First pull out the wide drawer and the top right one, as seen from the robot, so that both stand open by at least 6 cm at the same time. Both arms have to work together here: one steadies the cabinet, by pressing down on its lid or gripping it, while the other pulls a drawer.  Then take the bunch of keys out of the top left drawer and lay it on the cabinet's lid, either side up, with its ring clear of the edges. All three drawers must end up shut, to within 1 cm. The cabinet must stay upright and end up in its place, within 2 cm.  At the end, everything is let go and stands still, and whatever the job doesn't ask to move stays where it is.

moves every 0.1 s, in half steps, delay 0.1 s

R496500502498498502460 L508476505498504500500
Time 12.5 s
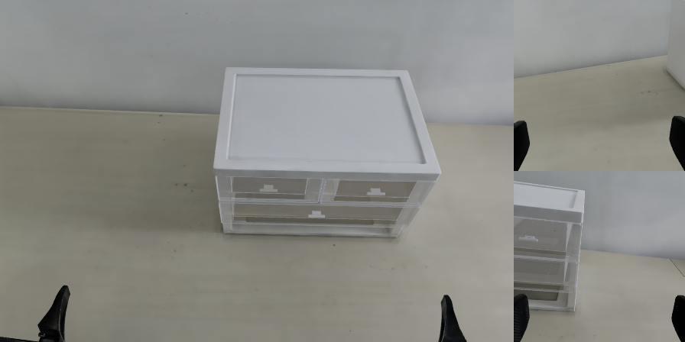C552 R573626293512513598599488489098 L423629302507521598599513490099

R490500503494496504460 L515450511496508500500
R486500505493492509461 L523428519494512500500
R484500505491492509481 L530418524492514499500
R482498507491492511493 L532418528490514497500
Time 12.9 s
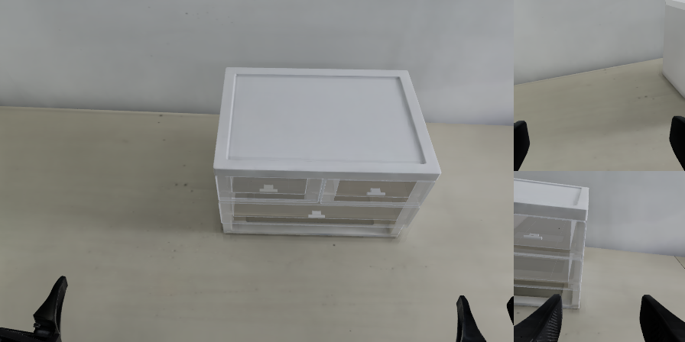C552 R571626294509516598599490492046 L426619304511523597598514485099

R488498505493494509500 L523444521492510497500
R486496505491492509500 L526446524492510497500
R482498505489492511500 L530446532490512497500
R480498507487490511500 L537432540488514497500
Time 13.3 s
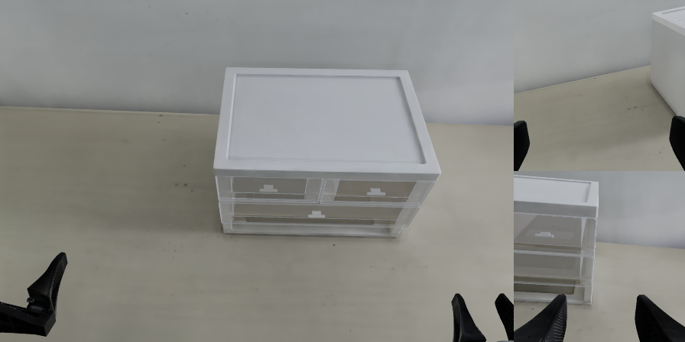C552 R569626294505520598600495496046 L429611308516526595597513480099

R486498505490492507500 L530446532492510499500
R486498507488492507500 L532452536492510499500
R484498507486492507500 L537454542490512499500
R481498509485492509500 L543444551490512499500
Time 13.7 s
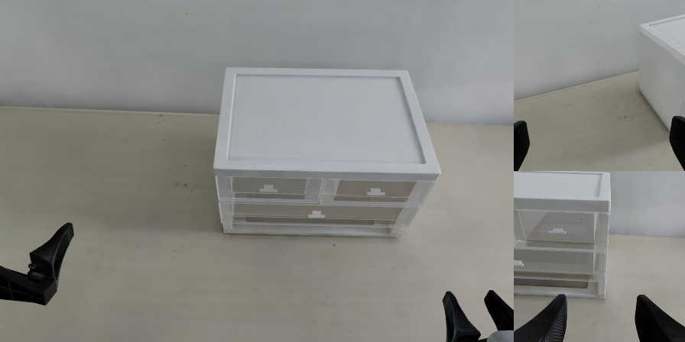C552 R566626295499527596600500501046 L434600314522531592595512473099

R486498507488494507500 L533456540492508499500
R484498507488494507500 L537462542492508499500
R483498509486492507500 L541464549490508499500
R479498511484492507500 L548458559490510499500
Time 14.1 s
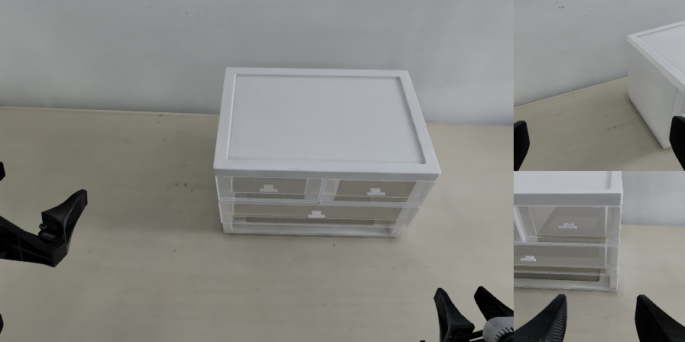C552 R563626296494533594600505504046 L440593321527535590594511467099

R485496509488494505500 L537466546492508499500
R483498509486494507500 L541472547492508501500
R479498511484496507500 L550476553490510499500
R475498514483494509500 L558472562490510499500
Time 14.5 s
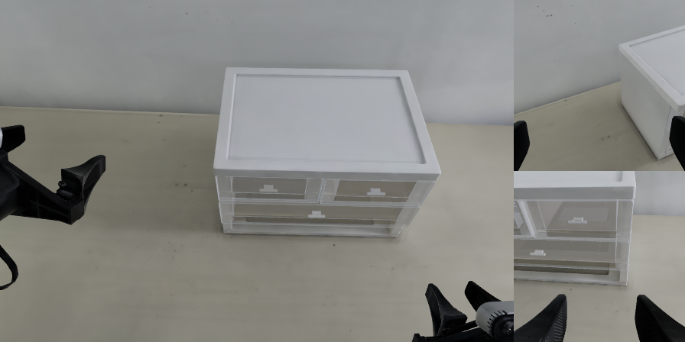C552 R561626298490540591599508507046 L446587329531538587592510463099

R481498511486496507500 L545480549492506499500
R479498513486498505500 L549484549492506499500
R475498516484498503500 L554492557490506499500
R471498520482498501500 L560486564490508501500
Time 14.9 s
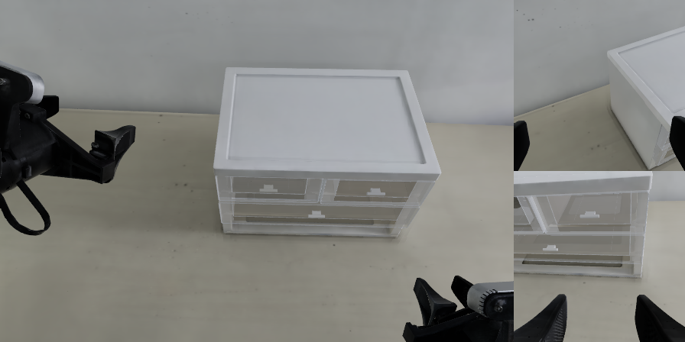C552 R557626300485547587599514509046 L454585338534543584591508459099

R479498515486500499500 L547490549492506501500
R479500519486504499500 L549496549492506501500
R474500526484504497500 L556502552492506501500
R468500530482504497500 L564504562490506499500
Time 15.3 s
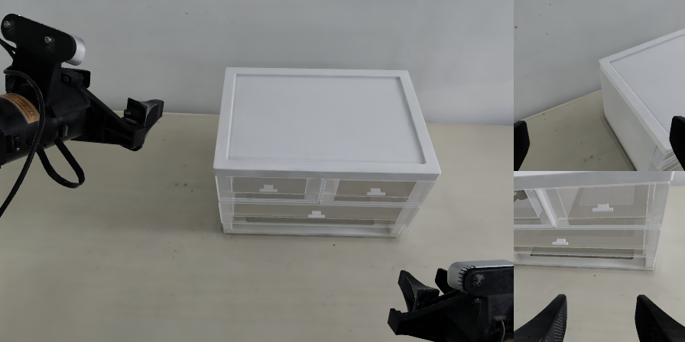C552 R552626303484555582598516508046 L462583347537546581589507455099

R477498524488502497500 L551504547492506499500
R476500524488504497500 L551508547492504501500
R470502528488504495500 L557512550492506501500
R462504533488506493500 L568516558490506501500
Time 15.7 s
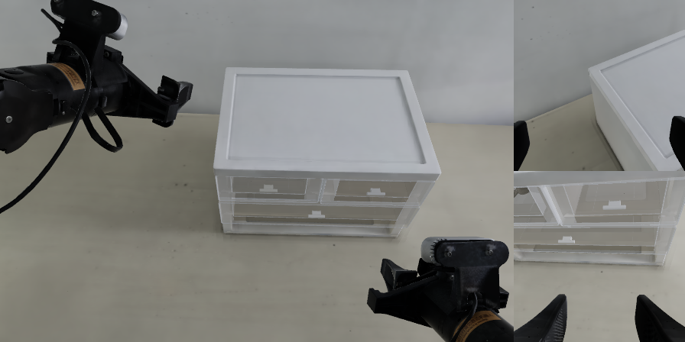C552 R547627307485561578599515506046 L470584356539550578588506452099

R474502526492504495500 L553516545492504501500
R474504526491506493500 L553522543492504501500
R470506528491506491500 L557526544492504499500
R462506531493506490500 L566530552492504499500
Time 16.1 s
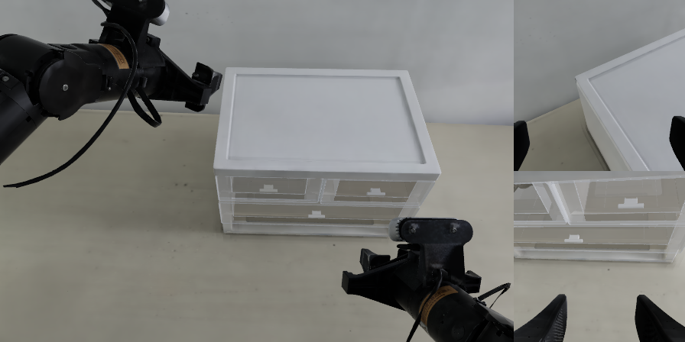C552 R542628310488566575599513504046 L478587362540553575587505450099

R474504524495504492500 L553526539492504499500
R474510524495506490500 L553530537492502501500
R470508526497506488500 L555536540492502501500
R464512530497508488500 L563542546492504501500
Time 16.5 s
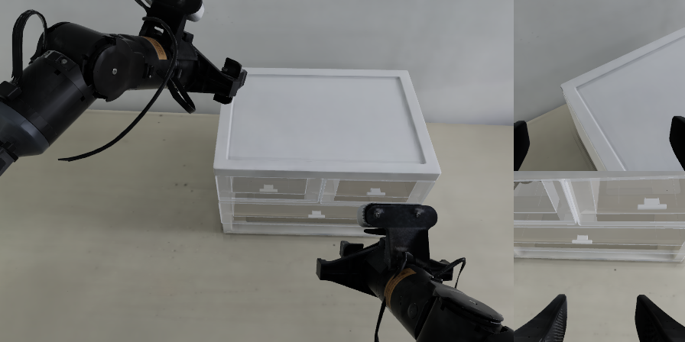C552 R536630314492569572600509502046 L486592370541556572586504449099

R476508524497506490500 L548536535494502500500
R479508521499506490500 L548542531492502501500
R479508519499506490500 L548540529494502500500
R481508519499506490500 L548540529494502500500
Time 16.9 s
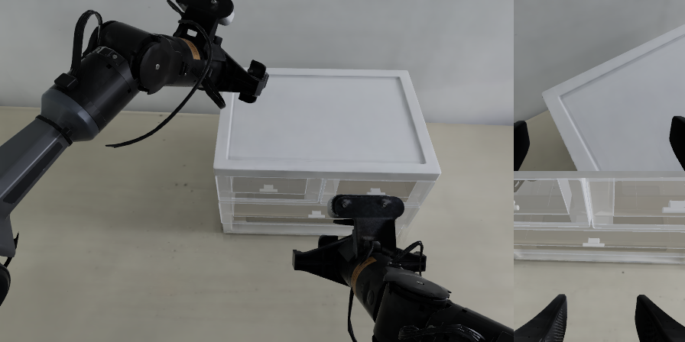C552 R530632318496571570600506500046 L494599376541559569585502447099

R483506517501504492500 L542538525494502500500
R491504515501504492500 L531530518
R493502512501504492500 L525522512
R495502510502504494500 L523518511496500498500
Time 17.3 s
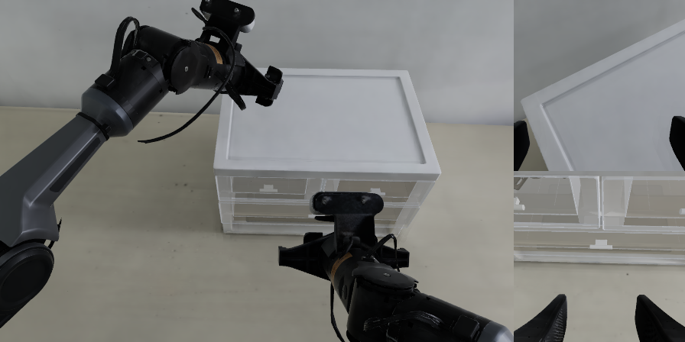C552 R527634320500572570600502498046 L499606380541562567584502446099

R495502510502504494500 L523514509
R497500510502502494500 L521514509
R497500510502502494500 L518514507
R499500508502502494500 L518514507
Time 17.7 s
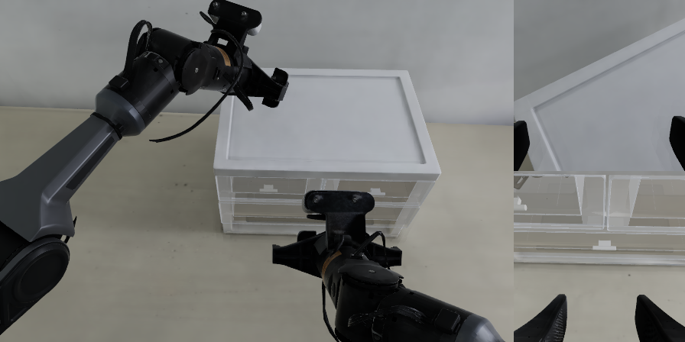C552 R525635321501572570600501497046 L501608382542562566584501446099

R499500508502502494500 L518514507498500500500
R499498508502504494500 L516512505
R500496506502504496500 L512506501
R502496506 L510504499
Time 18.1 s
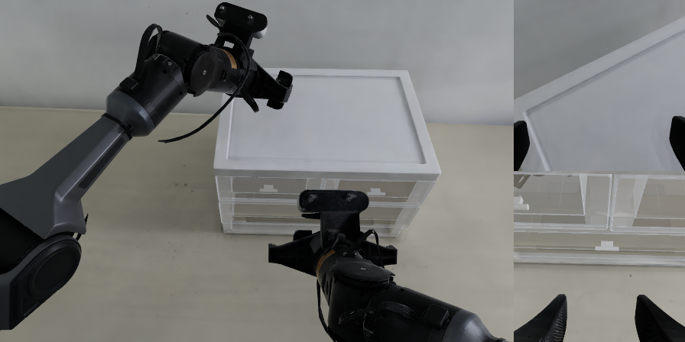C552 R524636321502572569600500497046 L503610383541563566584501446099

R504496504 L508500499
R504496504 L508500499
R504496504 L508500499
R504496504 L506502500
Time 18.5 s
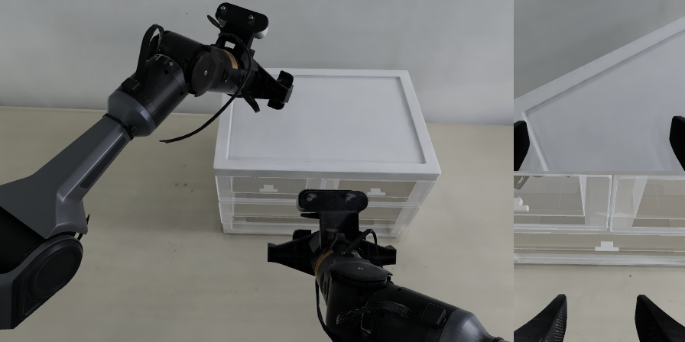C552 R524636321503572570600500496046 L503610383541563566584501446099

R502498504 L506502500
hold
hold
hold
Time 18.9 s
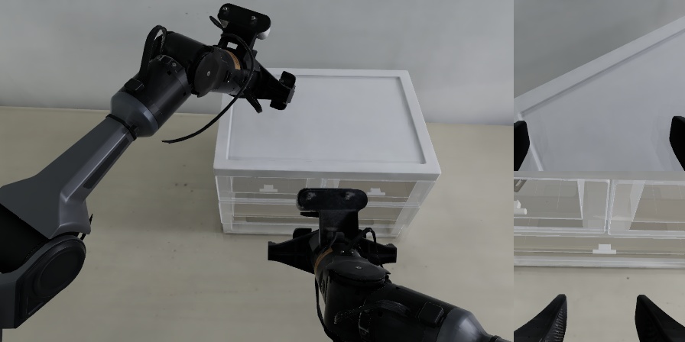C552 R525635322504571570600499496046 L504610383542563566584500446099

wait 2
R501520516 L500522506494500502500
R504540530 L503544512488500507500
R505560544 L503560516487500509500
R503570550 L501568516487500509500
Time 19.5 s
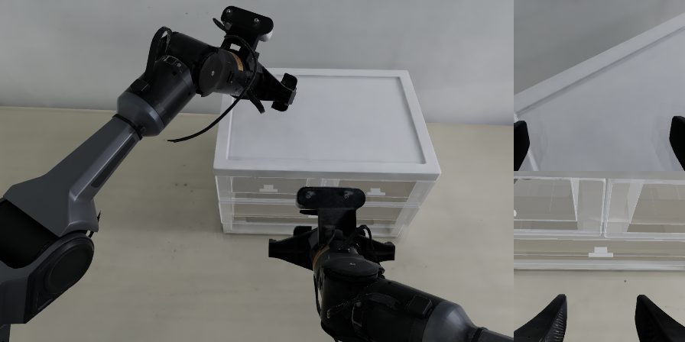C552 R525640326506571570600498494046 L505615384540566563584501446099

R503574548 L499562514488500507500
R503568546498496502500 L496558506492500505500
R505564544 L494558498
R506546538 L492570495
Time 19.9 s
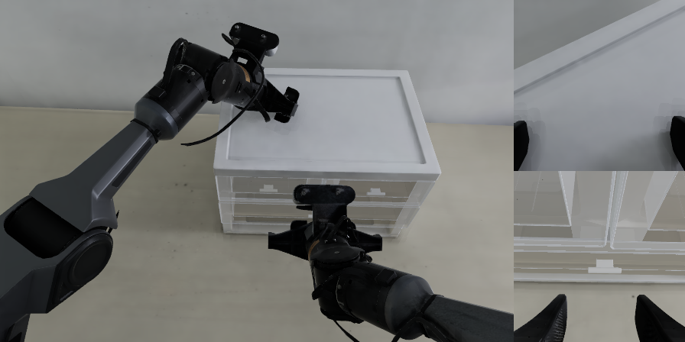C552 R526651334505571570600498495046 L506622385539569562584500446099

R502530532 L489588493
R498514530 L489584491492500507500
R498506532 L487582491489502509500
R497502522 L485582489485502511500
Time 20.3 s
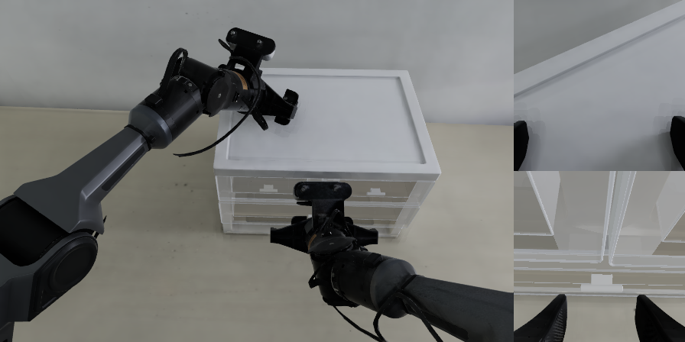C552 R527654339505571570600498495046 L506622386542563566585500447099

R499502510 L485582489483500513500
R498502502498496500468 L485582489481500513500
R498502500498496500468 L485582489481500513500
R498502500498496502481 L485582487481500513500
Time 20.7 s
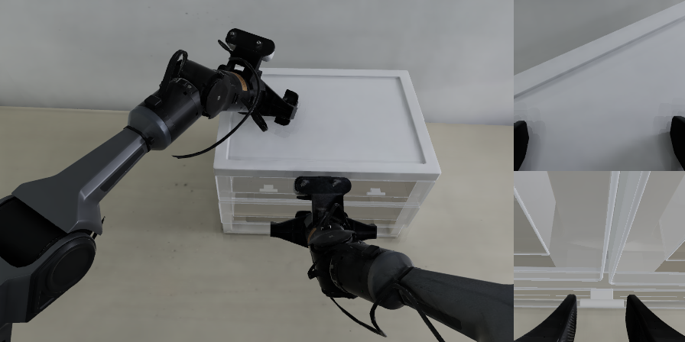C552 R527655341505571570600498495028 L506622386542562566584500446099

R498502500500498502486 L487582489481502513500
R498502500500498502486 L485582489481500513500
R498502500498498502486 L485582489481500513500
R498502476 L487580489481500513500
R499502454494498500490 L487580489481500513500
R497504426492498501490 L487576489483502513500
R498504408490498501490 L487576489483500513500
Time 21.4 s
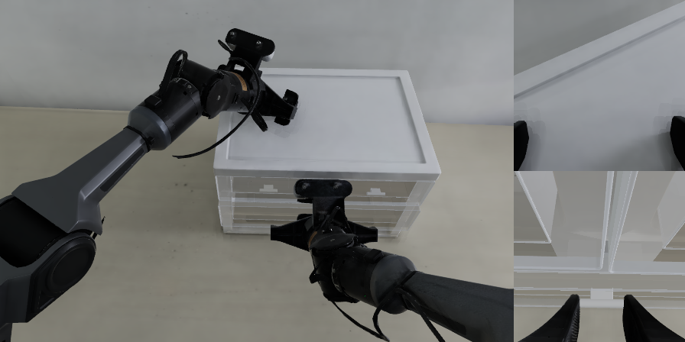C552 R526655337504572569600499496028 L506622386542562566584500446099

R498504414492500501490 L487576489483500513500
R499504420492500501490 L487576489483502513500
R499504422492498499490 L487576489483500513500
R500502442494498498490 L487576489483500513500
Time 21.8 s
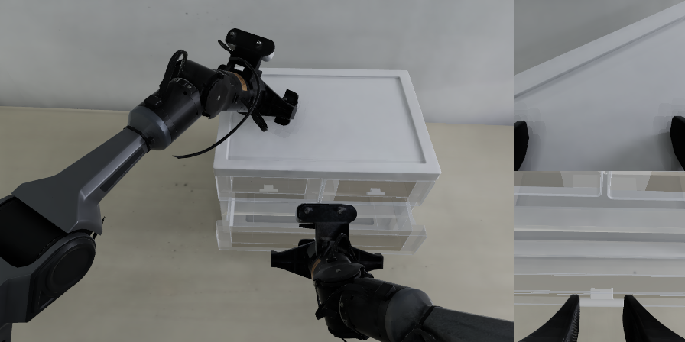C552 R526655324503575566600499496028 L506622386542562566584500446099

R500502464 L487576489483500513500
R501502480498500498518 L487576489483500511500
R501502484498500498518 L487576489483500511500
R503482478498500498513 L487576489483500513500
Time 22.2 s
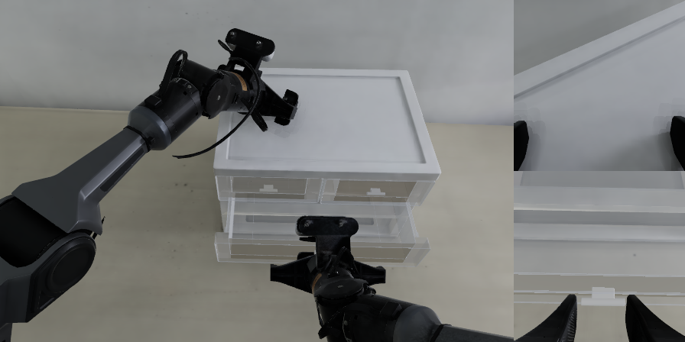C552 R525655321503576565600499496038 L506622386542562566584500446099

R506462474 L487576489483502513500
R519438479504502498500 L487576489483500513500
R529424486510502499500 L487576489483500513500
R530428494512502499500 L487576489483500513500
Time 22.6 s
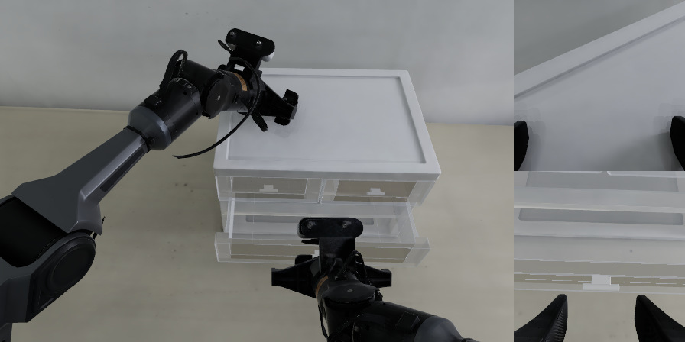C552 R526648318503575566600499497045 L506622386542562566584500446099

R541436509510502499500 L487576489483500511500
R552444523508502497500 L487576489483500511500
R556448528508502499500 L487576489483500513500
R552458535506502502500 L487576489483502513500
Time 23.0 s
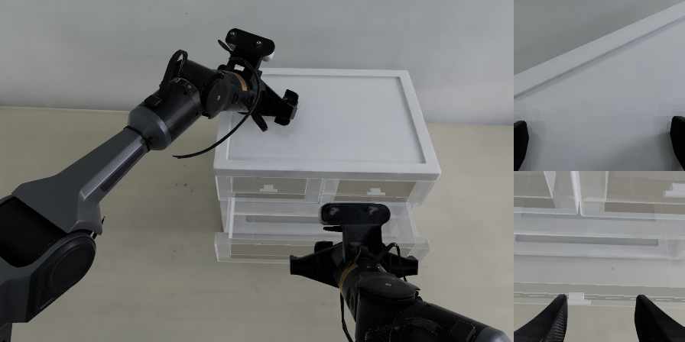C552 R535637320505571570600497496045 L506622386542562566584500446099

R546470535 L487576489483500513500
R536478534 L487576489483500513500
R528482530 L487576489483500513500
R518484523 L487576489483500511500
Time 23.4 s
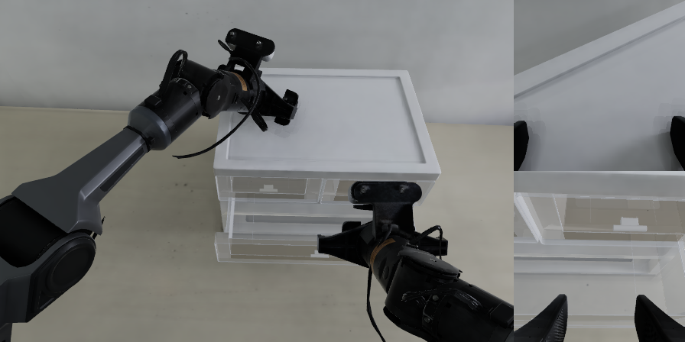C552 R543634325506571570600497495045 L506622386542562566584500446099

R513484521 L487576489483500511500
R511484517 L487576489483500513500
R509484517 L487576489483502513500
R507486516 L487576489483500513500
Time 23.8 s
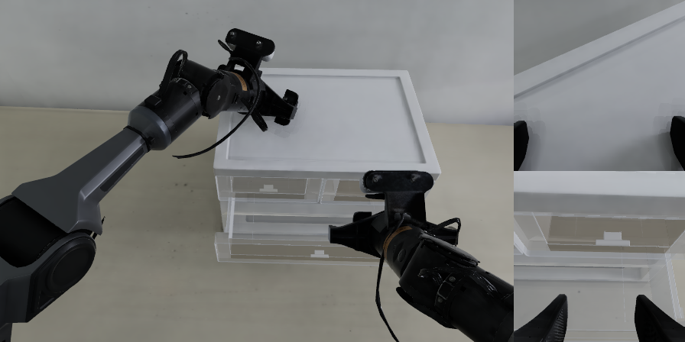C552 R546633327506571570600497495045 L506622386542562566584500446099

R507486516 L487576489483500513500
R507486516 L487576489483500513500
R505488514 L487576489483500511500
R501490510 L487576489483500511500
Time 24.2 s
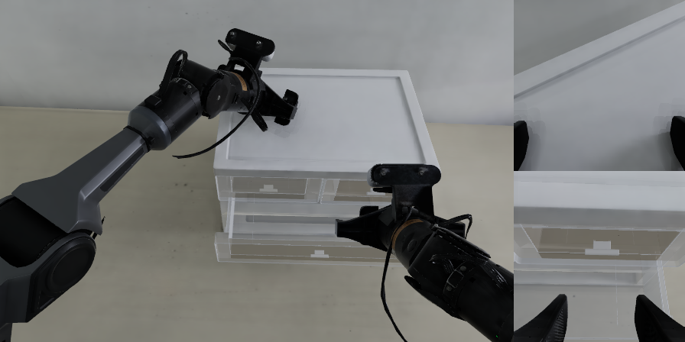C552 R548632329506571570600497495045 L506622386542562566584500446099

R497492508 L487576489483500513500
R494492506 L487576489483502513500
R494492506 L487576489483500513500
R494492506 L487576489483500513500
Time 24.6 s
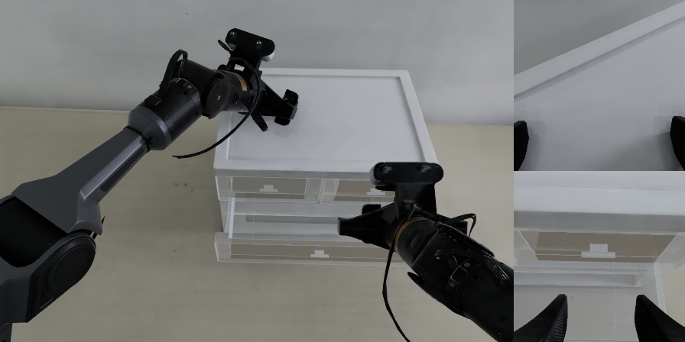C552 R549632329505571570600497495045 L506622386542562566584500446099

R494492506 L487576489483500513500
R494494504 L487576489483500511500
R496496502 L487576489483500511500
L487576489483502513500
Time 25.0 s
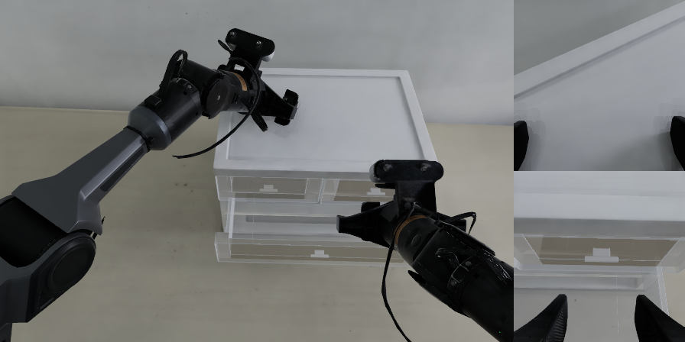C552 R548632330504570571600498496045 L506622386542562566584500446099

L487576489483500513500
L487576489483500513500
R501510514 L487576489483500513500
R502522530 L487576489483500513500
R502528538 L487576489483500511500
R502526538 L487576489483500511500
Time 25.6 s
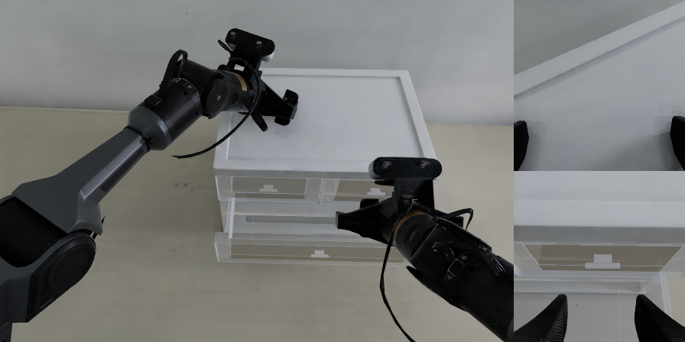C552 R548633333504570571600500495045 L506622386542562566584500446099

R502518532 L487576489483500513500
R502512530 L487576489483500513500
R502508528 L487576489483500513500
R502508528 L487576489483500511500
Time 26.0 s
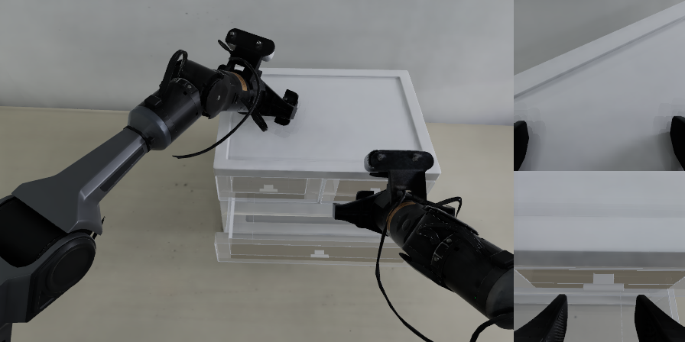C552 R548636338503570571600500495045 L506622386542562566584500446099

R501506520 L487576489483500511500
R503506510 L487576489483500513500
R502506504498498496468 L487576489483502513500
R502506504498498496468 L487576489483500513500
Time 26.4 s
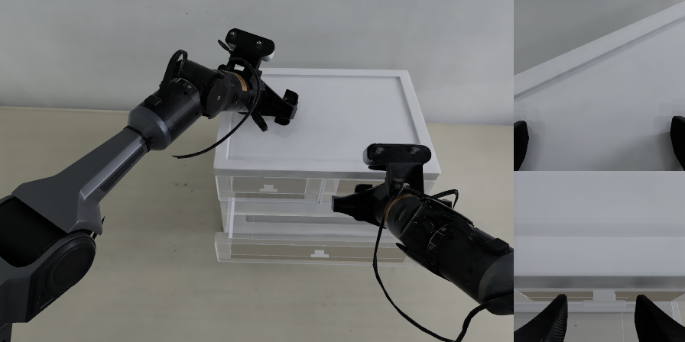C552 R548636340504570571600500495039 L506622386542562566584500446099

R500504502500496496481 L487576489483500513500
R498504502500496496486 L487576489483502513500
R498504502500498496486 L487576489483500513500
R498504502500498496486 L487576489483500513500
R499504480 L487576489483502513500
R497504458 L487576489483502513500
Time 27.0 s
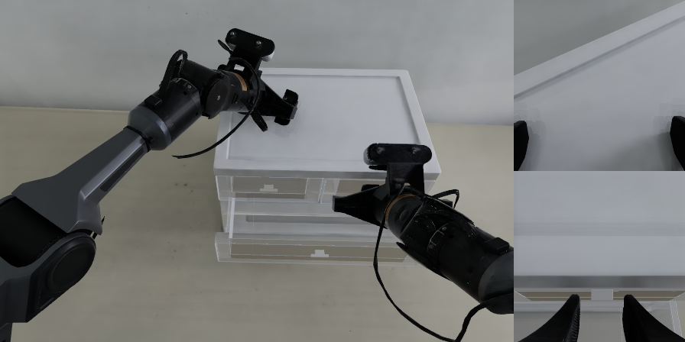C552 R549636340504570571600500495028 L506622386542562566584500446099

R500506440 L487576489483500513500
R500506434 L487576489483500513500
R500506438 L487576489483500513500
R501506448 L487576489483500513500
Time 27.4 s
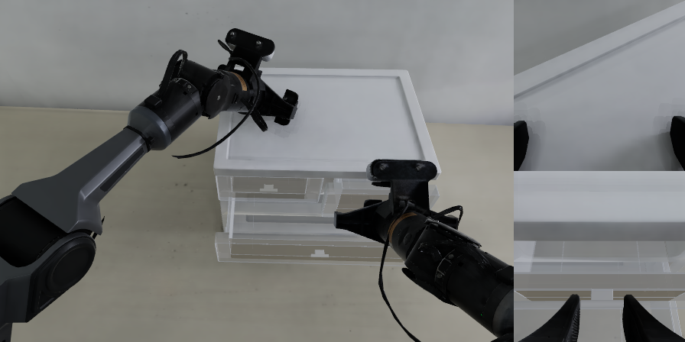C552 R548636332504570571600500495028 L506622386542562566584500446099

R500506464 L487576489483500513500
R500504470 L487576489483500511500
R500504470 L487576489483500511500
R500504470 L487576489483500513500
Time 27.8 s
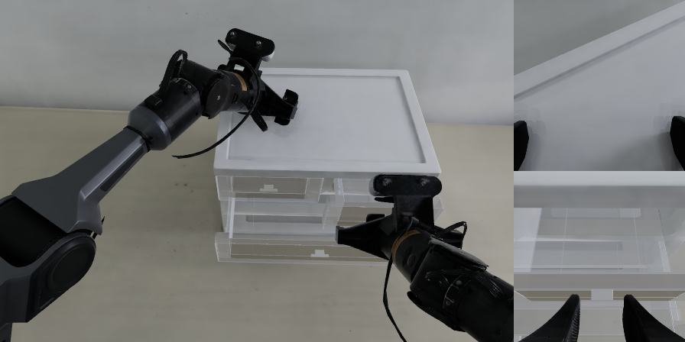C552 R548636327504570571600500495028 L506622386542562566584500446099

R500504472 L487576489483502513500
R500504474 L487576489483500513500
R500504474 L487576489483500513500
R500504476 L487576489483500513500
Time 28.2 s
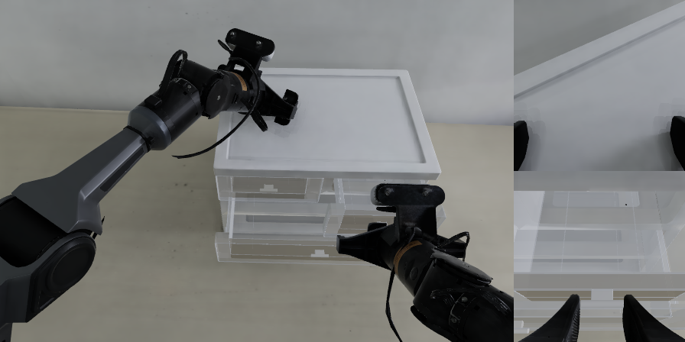C552 R548636324504570571600500495028 L506622386542562566584500446099

R501504484 L487576489483500513500
R501504488 L487576489483500513500
R501504492 L487576489483500513500
R501504492 L487576489483500511500
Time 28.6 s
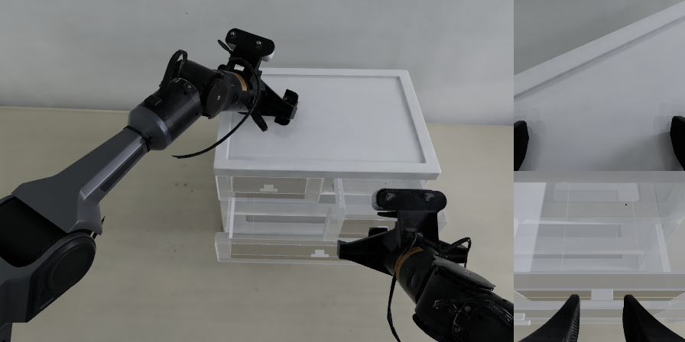C552 R548636322504570571600500495028 L506622386542562566584500446099

R501504492 L487576489483500513500
R501504492 L487576489483500513500
R502504494 L487576489483500513500
R502504496 L487576489483500511500
R502504498 L487576489483500511500
R502504498 L487576489483500513500
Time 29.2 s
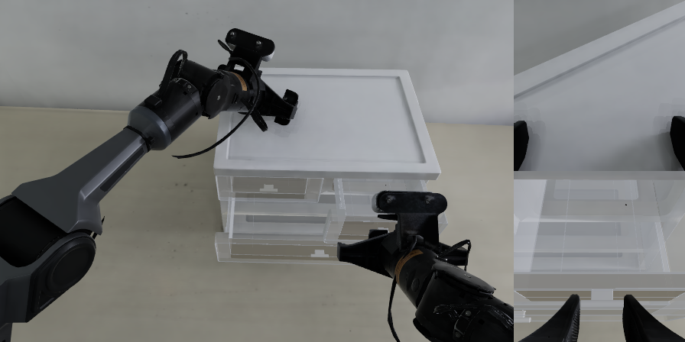C552 R548636322504570572600500495028 L506622386542562566584500446099

R502504498 L487576489483500513500
L487576489483500513500
R500502500498498498518 L487576489483500513500
R500502500498498498518 L487576489483500513500
R502502500500498500513 L487576489483500511500
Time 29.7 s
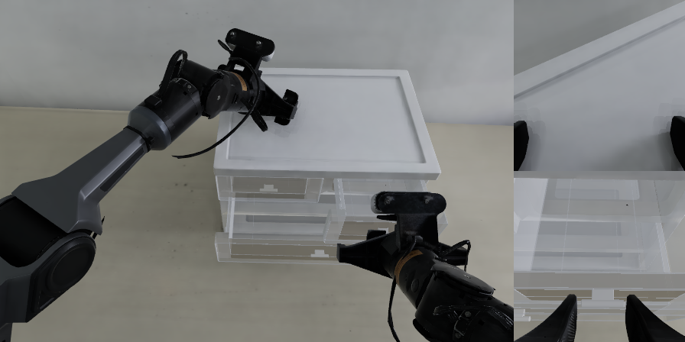C552 R548636322504570572600498496038 L506622386542562566584500446099

L487576489483500513500
R502502500498504504500 L487576489483500513500
R500498502500504504500 L487576489483500513500
L487576489483500511500
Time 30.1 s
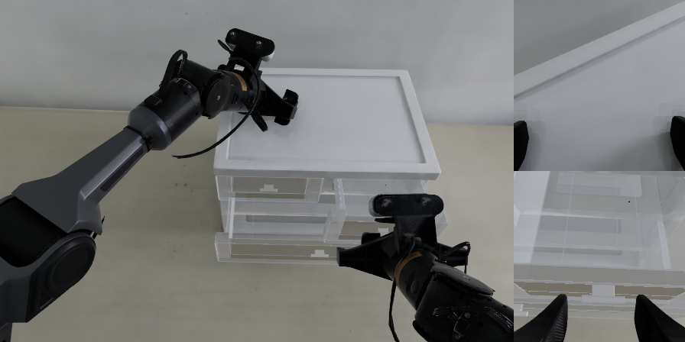C552 R548637321504570571600497497045 L506622386542562566584500446099

R502496526 L487576489483500513500
R501496548 L487578489483500513500
R499494572 L487576489483500513500
R496494586 L487576489483500511500
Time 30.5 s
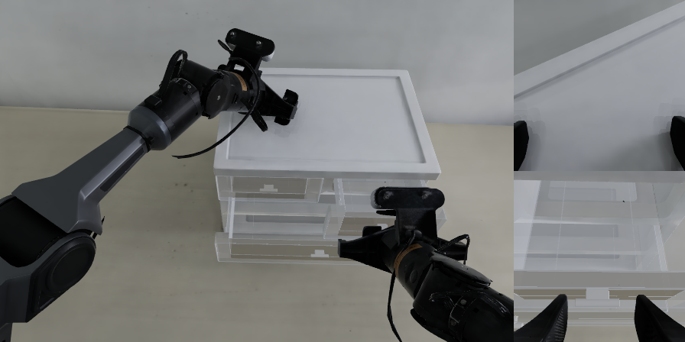C552 R549637326506571571600498495045 L506622386542562566584500446099

R494494567 L487576489483500511500
R494494555 L487576489483502513500
R493494549 L487576489483502513500
R495494550 L487576489483500513500
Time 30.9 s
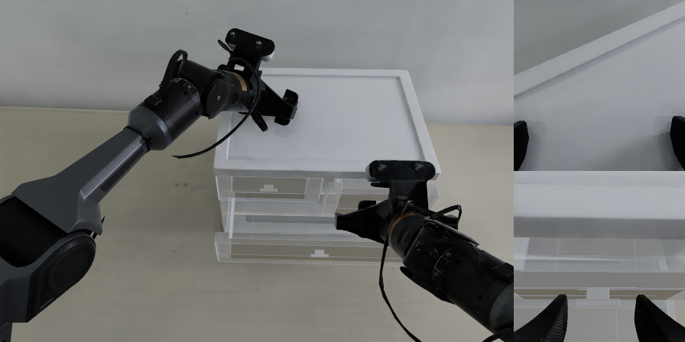C552 R549637335506571570600497495045 L506622386542562566584500446099

R495494548 L487576489483500513500
R494494532 L487576489483500513500
R493494520 L487576489483500513500
R491496485 L487576489483500513500
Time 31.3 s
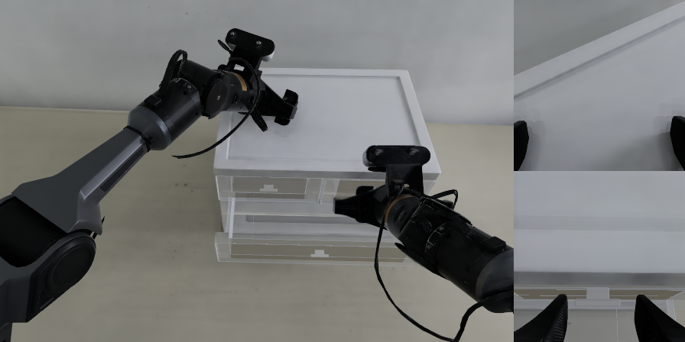C552 R549637340505571570600498495045 L506622386542562566584500446099

R491496456 L487576489483500511500
R476494435500498502500 L487576489483500511500
R461496426496498500500 L487576487483500513500
R455496423492498499500 L487576489483500513500
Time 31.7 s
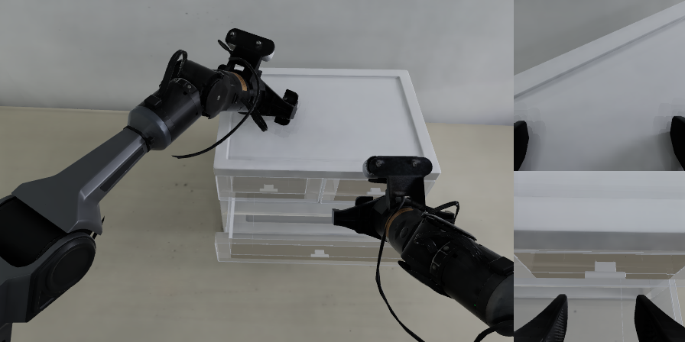C552 R547636334503571571600499496045 L506622386542562566584500446099

R470498446494500498500 L487576489483500513500
R469506448492502499500 L487576489483500513500
R460512442492502501500 L487576489483500513500
R446516433490502501500 L487576489483500511500
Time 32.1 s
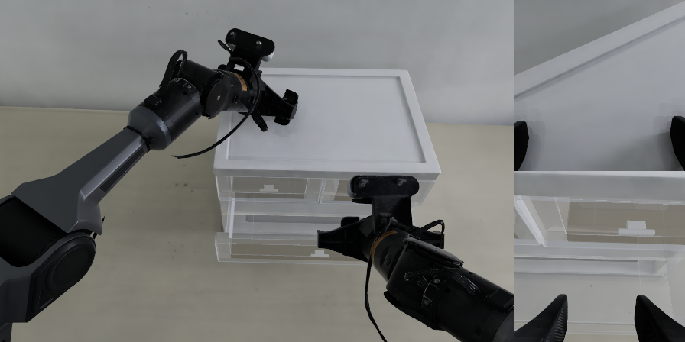C552 R540636325503573568600499497045 L506622386542562566584500446099

R463512450492502499500 L487576489483500513500
R470532470 L487576489483500513500
R469554484 L487576489483500513500
R461574489 L487576489483500511500
